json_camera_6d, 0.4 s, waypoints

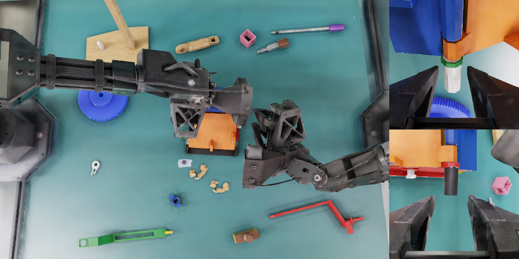R 132 -22 717, -43 -49 76, 1 -84 -54, 32. L -30 -51 756, -18 10 98, -6 99 -11, 26. Camera 792, -5 -22 -97
{"right": {"position": [0.132, -0.022, 0.717], "rotation": [-0.903, 0.222, -0.367, 0.011, -0.844, -0.536], "gripper": 0.032}, "left": {"position": [-0.030, -0.051, 0.756], "rotation": [0.982, 0.074, 0.174, -0.055, 0.992, -0.113], "gripper": 0.026}}

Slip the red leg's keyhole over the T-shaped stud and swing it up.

{"right": {"position": [0.132, -0.022, 0.717], "rotation": [-0.903, 0.222, -0.368, 0.011, -0.844, -0.536], "gripper": 0.032}, "left": {"position": [-0.024, -0.056, 0.722], "rotation": [0.982, 0.073, 0.173, -0.054, 0.992, -0.113], "gripper": 0.026}}
